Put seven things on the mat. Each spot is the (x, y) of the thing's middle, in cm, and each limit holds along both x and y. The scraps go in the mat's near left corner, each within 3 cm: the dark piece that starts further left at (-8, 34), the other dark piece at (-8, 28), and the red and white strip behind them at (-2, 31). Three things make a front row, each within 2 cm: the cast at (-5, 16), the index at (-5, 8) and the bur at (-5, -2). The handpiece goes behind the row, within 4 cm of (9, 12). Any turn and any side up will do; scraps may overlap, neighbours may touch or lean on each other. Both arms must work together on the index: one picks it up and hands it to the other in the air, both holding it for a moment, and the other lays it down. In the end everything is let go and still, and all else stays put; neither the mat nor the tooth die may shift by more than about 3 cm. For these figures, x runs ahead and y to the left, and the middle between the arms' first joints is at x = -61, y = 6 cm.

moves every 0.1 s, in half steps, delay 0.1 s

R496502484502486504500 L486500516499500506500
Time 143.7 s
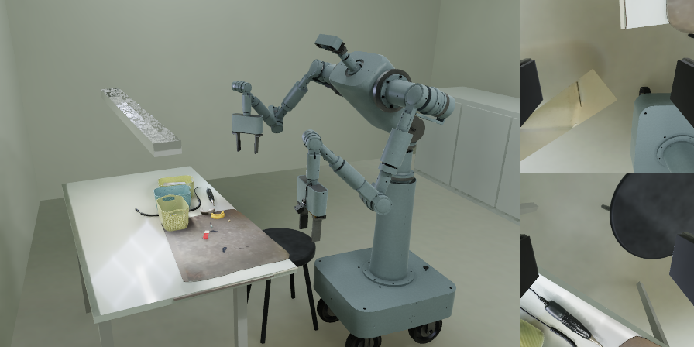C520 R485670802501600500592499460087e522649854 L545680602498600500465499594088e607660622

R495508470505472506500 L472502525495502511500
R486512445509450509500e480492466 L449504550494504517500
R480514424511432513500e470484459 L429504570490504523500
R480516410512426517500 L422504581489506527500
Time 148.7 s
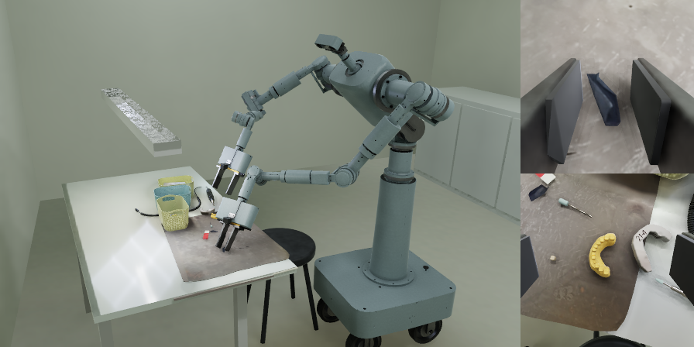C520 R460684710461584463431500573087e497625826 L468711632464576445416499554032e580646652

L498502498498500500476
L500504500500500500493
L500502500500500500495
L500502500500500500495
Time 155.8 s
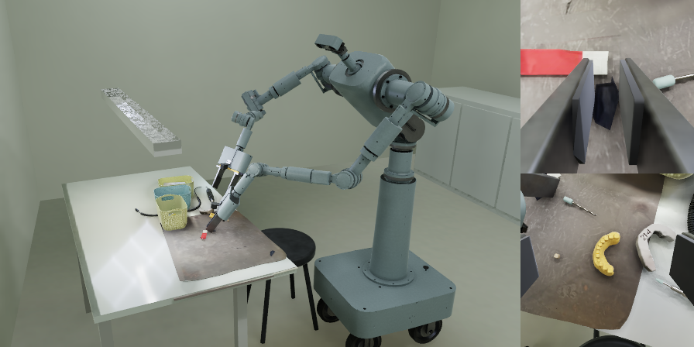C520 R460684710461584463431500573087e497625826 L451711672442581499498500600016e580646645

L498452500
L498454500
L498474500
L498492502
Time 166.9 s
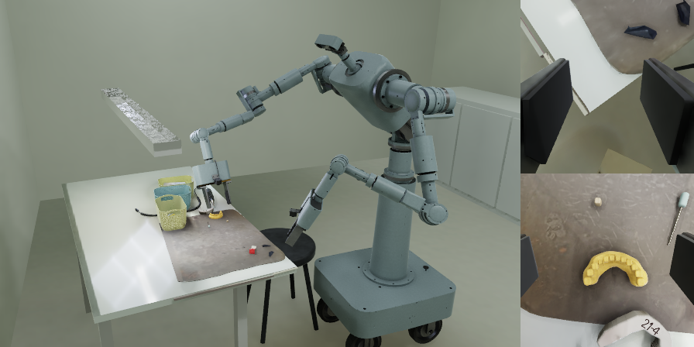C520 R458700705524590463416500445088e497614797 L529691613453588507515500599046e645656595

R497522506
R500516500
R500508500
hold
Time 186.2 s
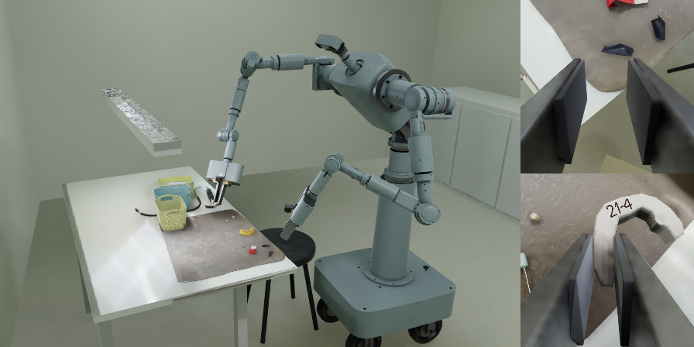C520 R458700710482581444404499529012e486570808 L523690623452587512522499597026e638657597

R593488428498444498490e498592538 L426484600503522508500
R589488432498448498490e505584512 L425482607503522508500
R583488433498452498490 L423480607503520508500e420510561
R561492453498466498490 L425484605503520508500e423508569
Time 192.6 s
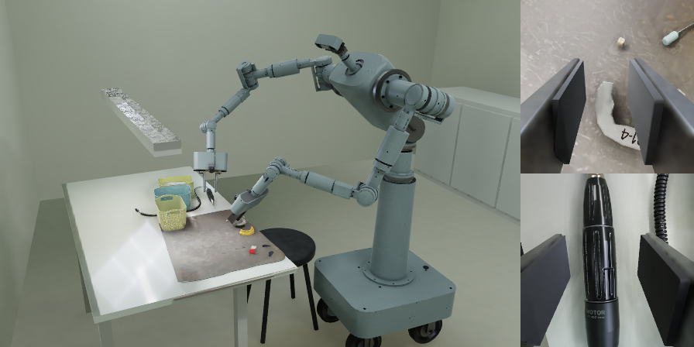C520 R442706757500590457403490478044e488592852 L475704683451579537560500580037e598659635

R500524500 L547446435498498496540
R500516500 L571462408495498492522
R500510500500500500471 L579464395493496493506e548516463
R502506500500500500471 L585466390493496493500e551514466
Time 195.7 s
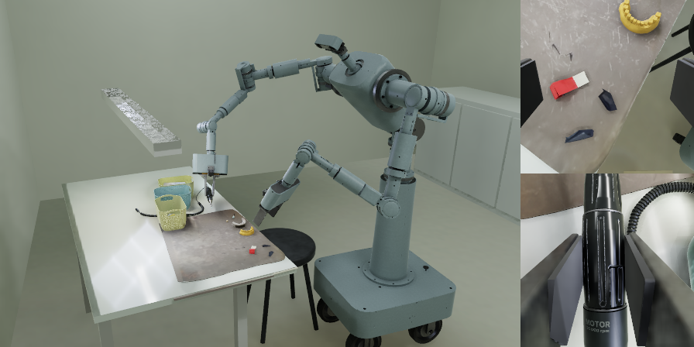C520 R445699728498591458402490483024e485591830 L506685643458586529556500583088e614661617

R518496389500504500490
R522498387500504500490
R524498387500506500490
R526498387500504500490e530528402
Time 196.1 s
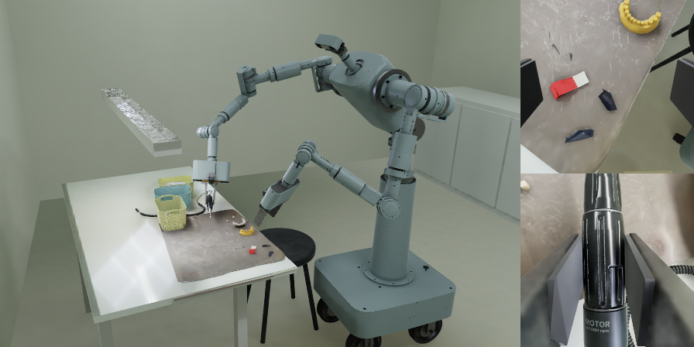C520 R448699705496591458401490488024e488594810 L506685643458586529556500583088e614661617

R529500390500504500490e538532401
R530502388498506500490
R528522405498504500490
R526542421500504498490
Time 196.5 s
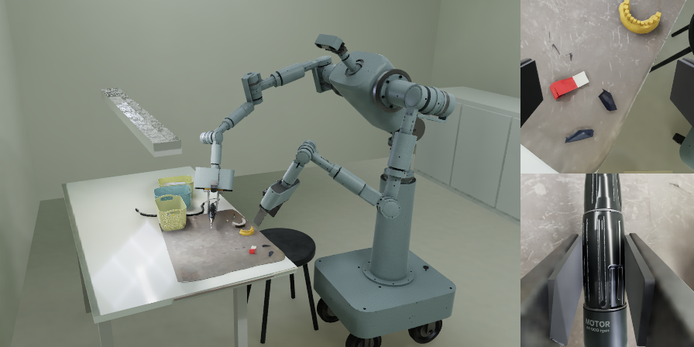C520 R453700681494590457401489492024e496600789 L506685643458586529556500583088e614661617

R517546452
R512544479
R507532491
R504522496
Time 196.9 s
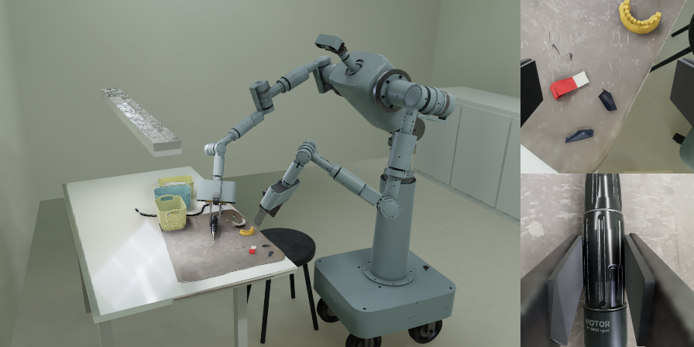C520 R456709673494590458401490493024e508606772 L506685643458586529556500583088e614661617

R502512498500500500515
R504504498500500500515e500506504
R500502500500500500505e497504506
hold
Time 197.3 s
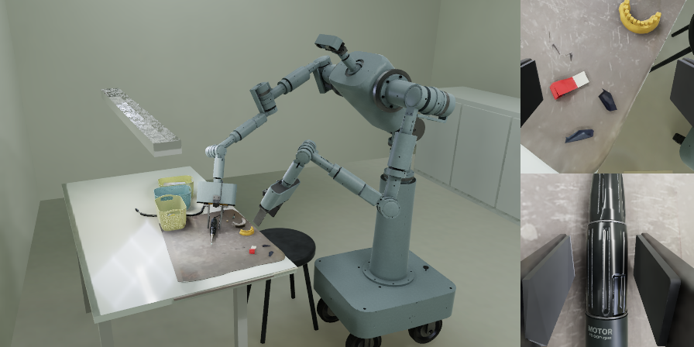C520 R456710672493590457401489493039e511607769 L506685643458586529556500583088e614661617

hold
hold
hold
hold
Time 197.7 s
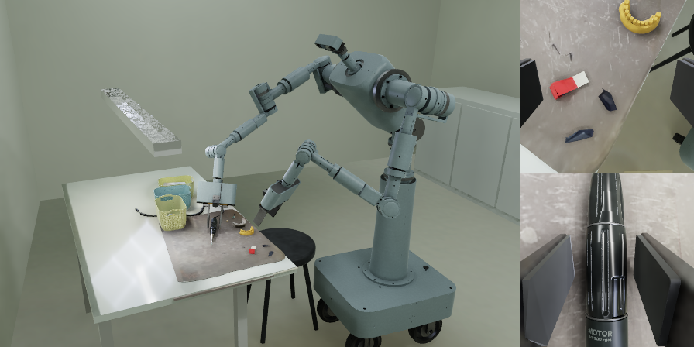C520 R456710671493590457401490494039e511607770 L506685643458586529556500583088e614661617

hold
hold
R500478500
R500456502
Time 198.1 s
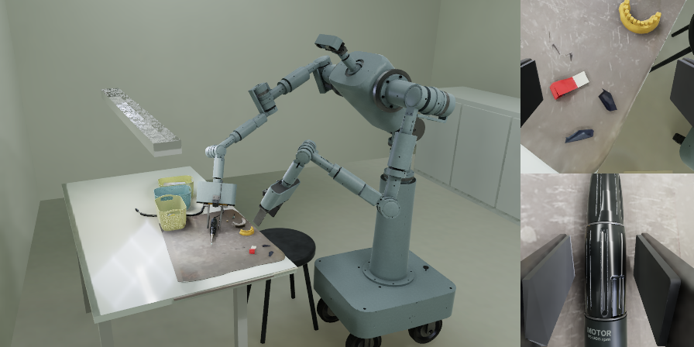C520 R456709671494590457401490494039e509607772 L506685643458586529556500583088e614661617

R508428523496504498540
R520406540493508495540
R531412563493510493531
R536422575491514491511
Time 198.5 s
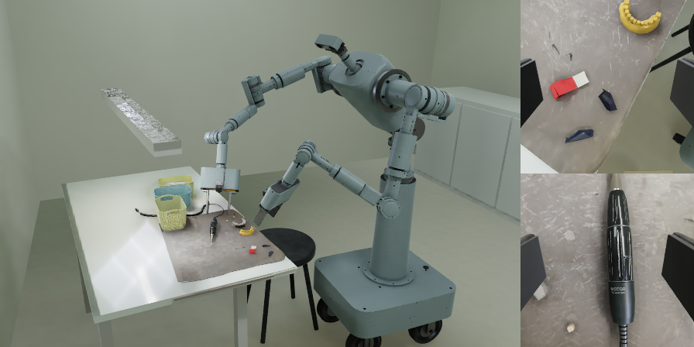C520 R461693677495589454400494499081e496602791 L506685643458586529556500583088e614661617

R524446560493510493500e467488602
R514466539496508496500e485500564
R508482515496504496500
R501496506
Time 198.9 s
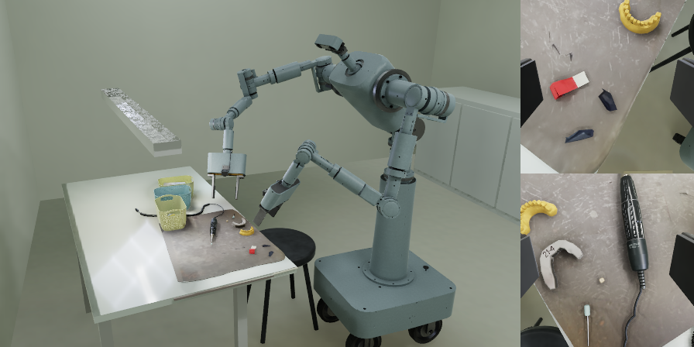C520 R466684688496587451400499507087e488598810 L506685643458586529556500583088e614661617

R498500500
hold
hold
hold
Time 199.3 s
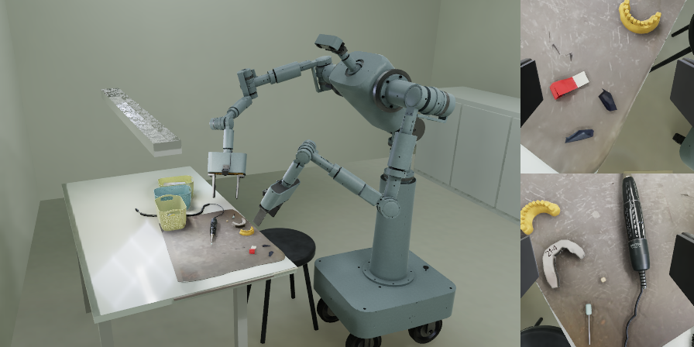C520 R466683688496587450400499506087e488598811 L506685643458586529556500583088e614661617

hold
hold
hold
hold
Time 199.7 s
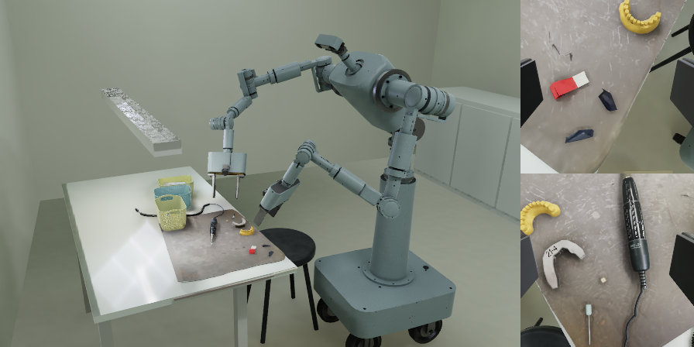C520 R466683688496587450400499506087e488598811 L506685643458586529556500583088e614661617

hold
hold
hold
hold
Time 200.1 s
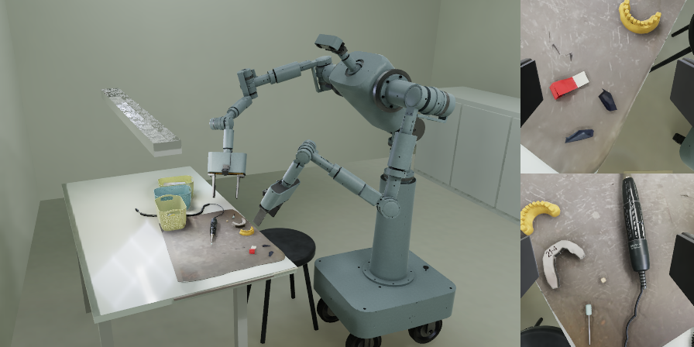C520 R466683688496587450400499506087e488598811 L506685643458586529556500583088e614661617

hold
hold
hold
hold
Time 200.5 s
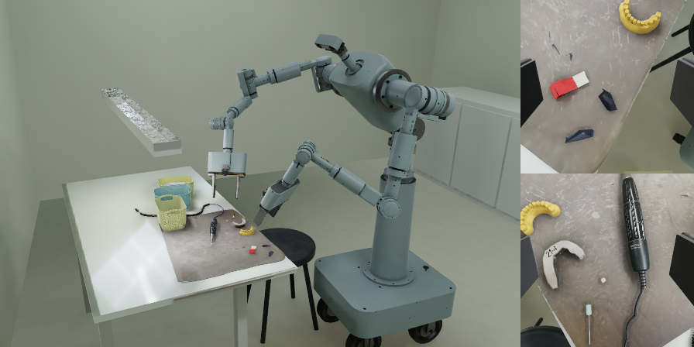C520 R466683688496587450400499506087e488598811 L506685643458586529556500583088e614661617

done
